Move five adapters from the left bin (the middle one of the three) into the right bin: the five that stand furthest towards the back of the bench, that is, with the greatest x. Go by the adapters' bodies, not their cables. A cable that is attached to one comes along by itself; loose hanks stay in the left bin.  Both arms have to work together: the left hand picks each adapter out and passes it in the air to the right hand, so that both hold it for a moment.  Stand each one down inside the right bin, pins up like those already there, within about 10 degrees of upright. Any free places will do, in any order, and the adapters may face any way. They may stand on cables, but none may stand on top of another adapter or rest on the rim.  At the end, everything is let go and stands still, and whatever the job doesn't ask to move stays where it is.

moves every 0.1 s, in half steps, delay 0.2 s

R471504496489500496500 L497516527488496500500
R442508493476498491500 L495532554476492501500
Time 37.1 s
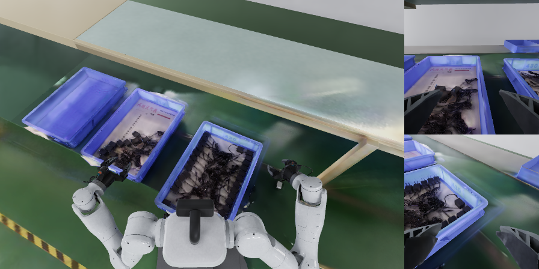C557 R599754371473557577593496536079e601747252 L397754375539526588591502459079e416775266

R396506492473494489500 L499534566472494502500
R374518484471496486500 L497536568471494500500
R354532476464496485500e562328547 L497536568471494500500
R335538472458494484500e556356597 L497536566472494502500e450468557
R318540469456494484500e548396656 L497536566472494502500
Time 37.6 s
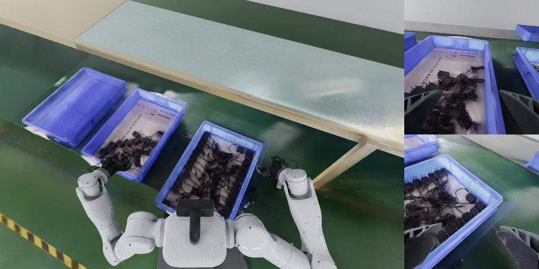C557 R582754370477570567593497536079e610730255 L395763389533546583594493466079e406771274

R307540465454492483500e533422705 L497538566472494502500
R300538461451492481500e507426747 L497538566470492502500
R293538454449490478500e472416777 L487558566460490504500e391350546
R294538448446490474500e429398788 L482570571456488505500e420356581
R304536450449490471500e383384772 L471564571456486507500e455378603
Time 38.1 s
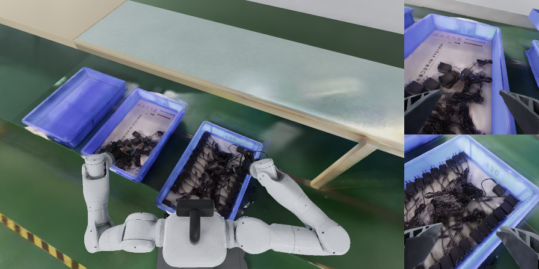C557 R551758369480584550593501536079e615710281 L396769405530562573595486473079e389756285

R354524464458490474500e371392701 L469554569460486506500e486398613
R407512482467492478500e381394618 L473546571462486506500e506404623
R464500505485498489500 L473526550475490505500e509430586
R496496511 L471510530487492507500e506454552
R503498505e503510504 L480498512497496505500
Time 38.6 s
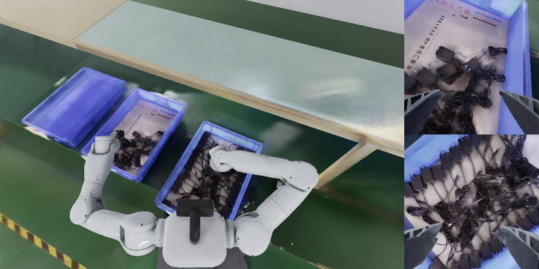C557 R516764360491598515591502541079e595689326 L395782420525580554597480484079e381734304

Re505518505 L496500501
hold
hold
Re505512503
Re505516503
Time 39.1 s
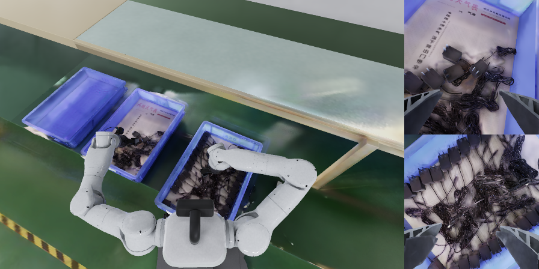C557 R516764361493599515591500541079e593685327 L392782422522583552598482487079e382729310

Re505516503
Re505516503
Re505516503
L511506512503482505500
L524514526509462513500
L551524531511458512493
L556528534509454513493
L558532533509452513492
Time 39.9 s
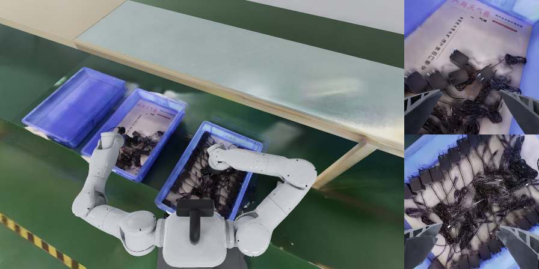C557 R516764361493599515591500541079e593685326 L393783426508581558599488503078e383733310

L557534531510454510495e548542547
L552540526508460511494e555538548
L540540527509460513500
L537538521508458511494
L525534511508458511495
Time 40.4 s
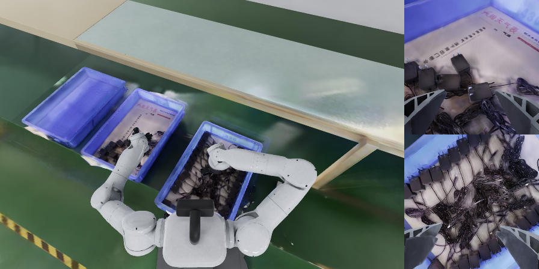C557 R516764362493599515591500541079e593685326 L403791434472574561589497545066e395744320

L516518507505478505500
L508510500
hold
hold
hold
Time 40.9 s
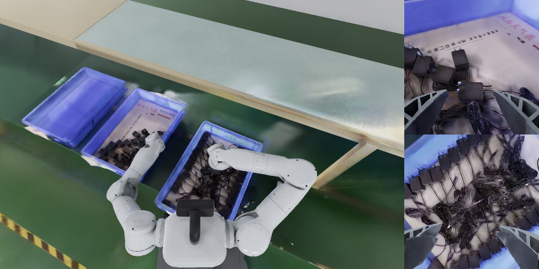C557 R516764362493599515591500541079e593685326 L407797437455569556578500563061e406750328

L497510505
L493522507500502500500
L494540509500504500500
Re494480493 L494552511498504500500
Re494478493 L495550505
R503498504 L496538503
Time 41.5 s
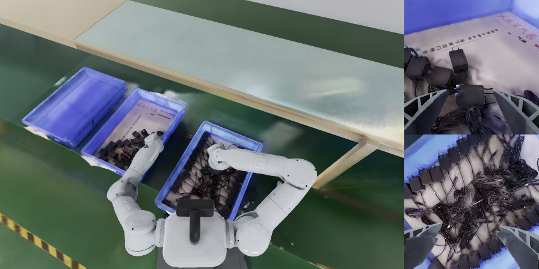C557 R516764361493599515591501541079e593685326 L406801439456569558579499562061e407751328

L500524502
L502518500
L504510499500502500472
L504508497500502500472
L504506497500502500485
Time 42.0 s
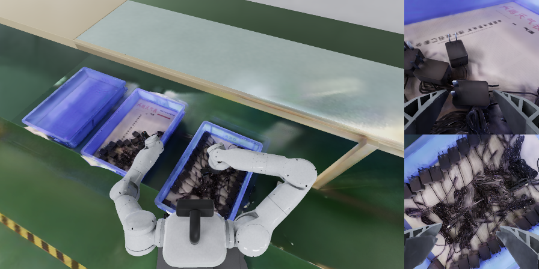C557 R516764361493599515591500541079e592682326 L405808440456569557579500561055e409752329

L502504498500500500489
L502506498500500500489
L502506498498500500489
R492498510499508506500 L502490498
R486496519498514513500 L500476498
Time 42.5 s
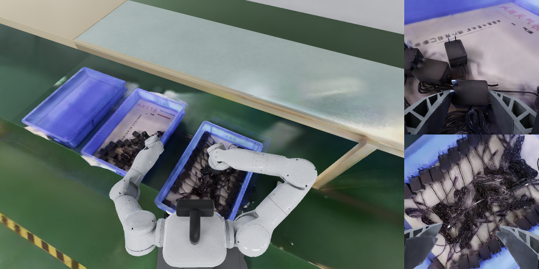C557 R516764361493599515591500541079e592682326 L405808440456569558579499561045e409752328

R466492546499518515500 L496444503
R449490569499520515500 L493414507
R439488580499518515494 L494386511e489486504
R436492576495518515494 L494374511e493484507
R433492575495518517495e455540548 L507370503509516506490
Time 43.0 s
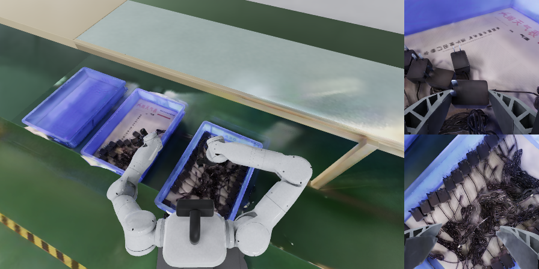C557 R508761373485597519595510528078e589686331 L404797439456570556580502561045e406749328

R434492577498518519500 L519370494512532518490
R439488582501518516500 L541394469511536522490
R441490581501518514500e440490528 L568416452511536522490
R439488580503518514500e436488525 L587454438509538525490
R441486581505518513500 L596476432507538523490e475514456
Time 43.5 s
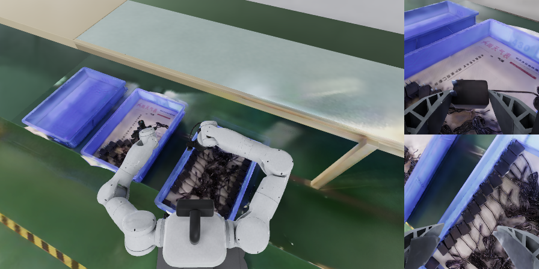C557 R492758394473594521596525512073e577695342 L409768435461561569590509543045e398745324

R441488581505518513494 L600494431505538524490e484518462
R440490579503518514494 L601496435509538523490
R427500564503518514500 L611508451507538523490
R414508550505518513500 L618518468507538523490
R427518521505516513500e448502506 L604520487506538521490
